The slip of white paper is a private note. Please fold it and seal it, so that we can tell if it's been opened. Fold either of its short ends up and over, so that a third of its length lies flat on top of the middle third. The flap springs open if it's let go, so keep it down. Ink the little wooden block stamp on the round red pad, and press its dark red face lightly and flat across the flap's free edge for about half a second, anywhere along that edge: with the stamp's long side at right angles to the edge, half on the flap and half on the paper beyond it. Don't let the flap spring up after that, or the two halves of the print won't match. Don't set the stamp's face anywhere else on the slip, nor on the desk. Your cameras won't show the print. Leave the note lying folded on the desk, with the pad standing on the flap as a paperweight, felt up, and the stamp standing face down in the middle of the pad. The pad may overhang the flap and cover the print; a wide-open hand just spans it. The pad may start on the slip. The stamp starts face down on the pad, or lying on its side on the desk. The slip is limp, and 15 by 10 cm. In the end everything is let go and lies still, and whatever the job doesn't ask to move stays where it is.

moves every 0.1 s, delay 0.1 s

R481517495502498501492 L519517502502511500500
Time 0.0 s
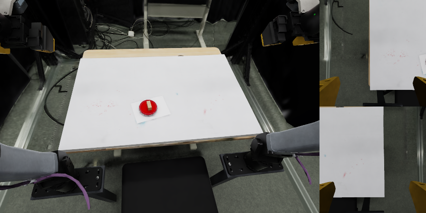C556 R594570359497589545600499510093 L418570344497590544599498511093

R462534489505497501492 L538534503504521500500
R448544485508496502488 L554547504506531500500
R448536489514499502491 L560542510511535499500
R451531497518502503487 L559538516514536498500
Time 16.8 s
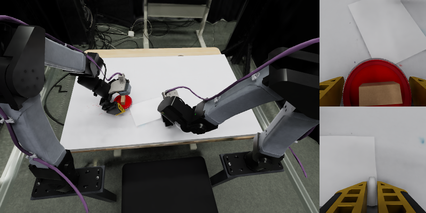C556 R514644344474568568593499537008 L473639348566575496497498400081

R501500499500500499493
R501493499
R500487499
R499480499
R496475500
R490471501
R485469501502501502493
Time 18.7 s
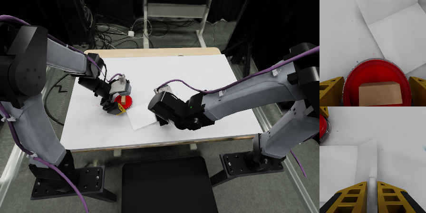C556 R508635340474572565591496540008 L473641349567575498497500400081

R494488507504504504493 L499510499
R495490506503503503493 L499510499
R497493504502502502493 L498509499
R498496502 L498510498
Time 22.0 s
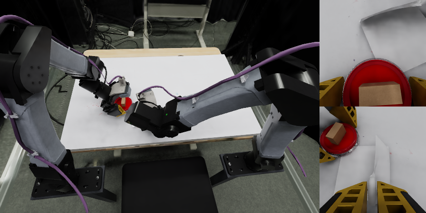C556 R492635335474569568593497538008 L473643349567574496496498400081

R500505501
R501503501
R502502501
R502501501
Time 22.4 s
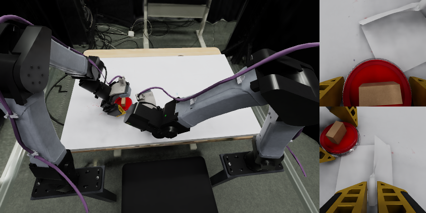C556 R492636335474568568593498537008 L473643349567574496496498400081

R502501501
R502501501
R502501501
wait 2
R500503500500500499514
R499505499
R497506498500500499511
R495505498
R493504498502500503500
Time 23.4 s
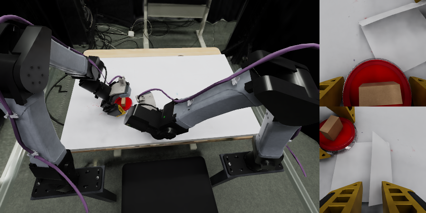C556 R493639335476569568593495537021 L473643349567574496496498400081

R491503498504500504500
R491504498506500505500
R493502498504499505500
R495503498505499505500
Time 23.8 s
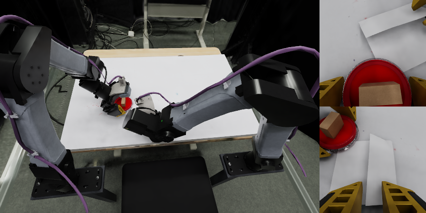C556 R491641335476567571593495537021 L473643349567574496496498400081

R496504498506499505500
R496506498508499505500
R497505498506499504500
R497500499504499503500
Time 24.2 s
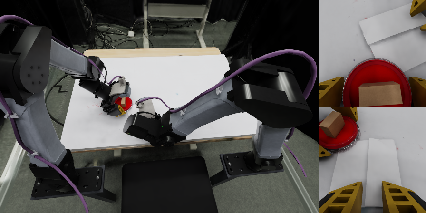C556 R491643335474562574593496536021 L473643349567574496496498400081

R497498499502498502500
R498499498
R499499498
R499500497
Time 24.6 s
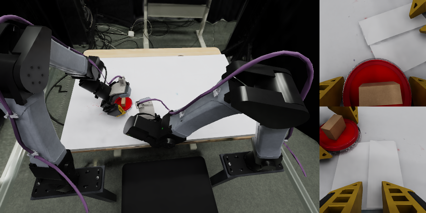C556 R490643336473560575594498535021 L473643349567574496496498400081

R500500498
R499499498
hold
hold
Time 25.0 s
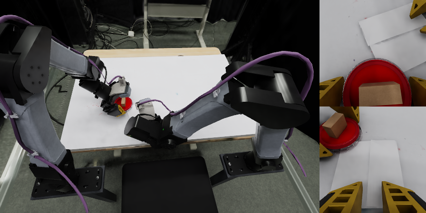C556 R490643335472559575593497537021 L473643349567574496496498400081

hold
hold
hold
hold
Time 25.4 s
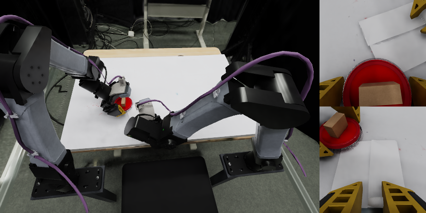C556 R490643335472559575593497537021 L473643349567574496496498400081

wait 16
R500501500 L499495500
R500503500 L500489500
R500503500 L499483500
R499502500 L499478500
R499502500 L505474500500502501490
R499502500 L510471500500505500490
R499502500 L521470501501511499490
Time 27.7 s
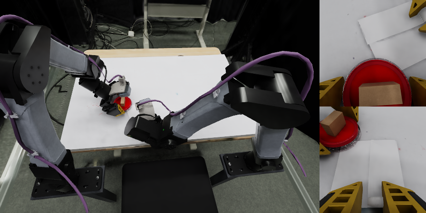C556 R490643335472559575593497537021 L472643349565575495496496400081

R499502500 L531471500502516498490
R499502500 L537477495500518497490
R500502500 L536485489498517497490
R500503500 L533490486496514498490
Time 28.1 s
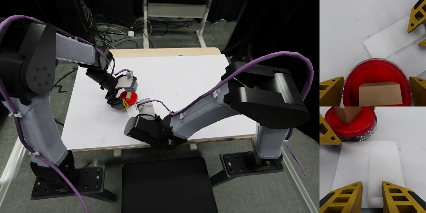C556 R490643335472559575593497537021 L480637351563577488481501402081

R500503500 L532490486496512498490
R501503499 L532489488497511498490
R501503500 L531490489498511497490
R501503500 L524493491498508498490
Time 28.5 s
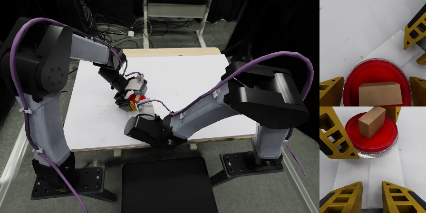C556 R490643335471559576593498537021 L488638348561577479468499405081

R501503500 L517496492498505498490
R501503500 L510499494497502498490
R501503500 L507500496498501497490
R501502500 L507501497499501497490
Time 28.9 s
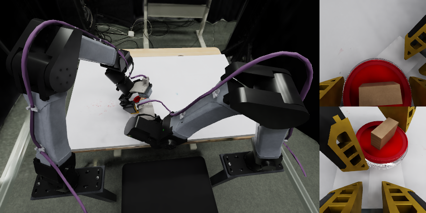C556 R490643335471559576593498537021 L492640347559577475464498407081

L507500498500500497490
L508500499500500497490
L507501497500500497490
L507500497500500497490
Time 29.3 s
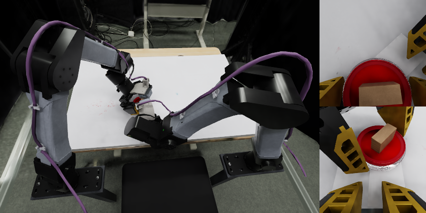C556 R490643335471559576593498537021 L492642347559576474463497407081

L507500497500500497490
L507499497500500497490
L507499497500500497490
R501496499 L507499497500500497490
R502492497 L507499497500500497490
R503485494 L507499497
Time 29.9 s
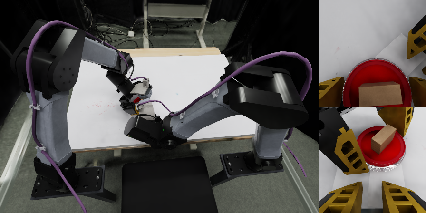C556 R490643335471559576593498537021 L492643347559576474463497407081

R505481491 L506499498
R505479490 L505499497
R505476490 L505499498
R505475493 L505499497
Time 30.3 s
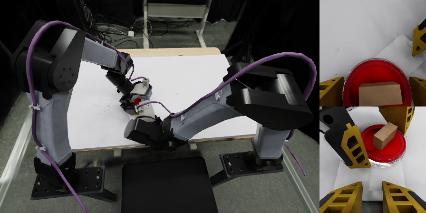C556 R490643332472560575592496539021 L492643346560576474463497407081

R505474495501502502500 L505499497
R505474496501502502500 L505499497
R505474496502503502500 L505499497
R505474496502503503500 L504499498
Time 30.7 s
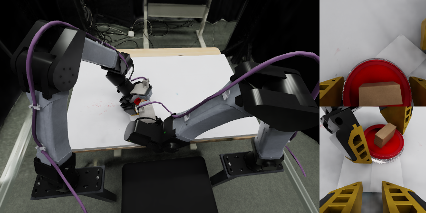C556 R491640330472561574592495539021 L492643346560575474463497407081

R504474497502503503500 L504499498
R503475499502503503500 L505499498
R503476502502503503500 L505499498
R502477503503503503500 L505499498
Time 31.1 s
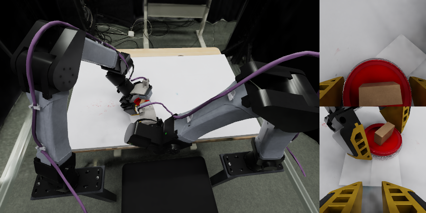C556 R492639328472562574592495539021 L492643346560575474463497407081

R501477503503503504500 L504499498
R500477503503503504500 L504499498
R500477503503503504500 L505499498
R499480502502502504500 L505499498
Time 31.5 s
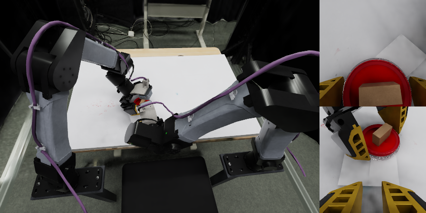C556 R492638329473561574592495538021 L492643346560575474463497407081

R498486501501501503500 L505499498
R498493501 L504499498
R498498500 L504499498
R497499500 L505499497
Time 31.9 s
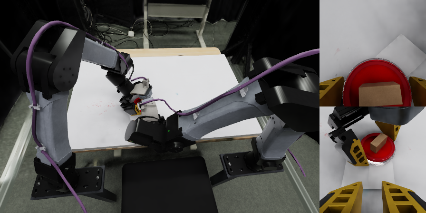C556 R493634329472559576593497537021 L492643346560575474463497407081

R497498500 L505499498
R497499500 L504499498
L504499498
L505499497
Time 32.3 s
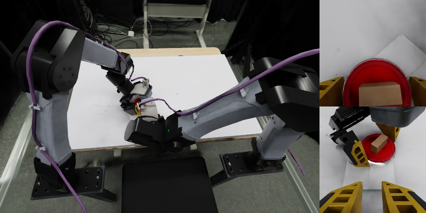C556 R492634329472559576593497537021 L492643346560575474463497407081

L505499498
L502498498
L501498499
L501498499500501499514
L501498500500500499513
L501498499500500499510
L501497498
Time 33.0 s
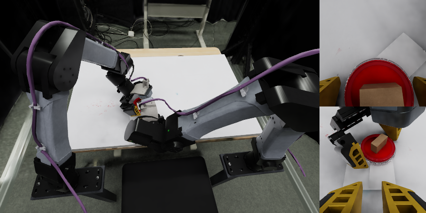C556 R492634329472559576593497537021 L492643347561575475463498407092

L501497498
L501497498
L501491498
L501486498
L500479498
L499473498
L495463500
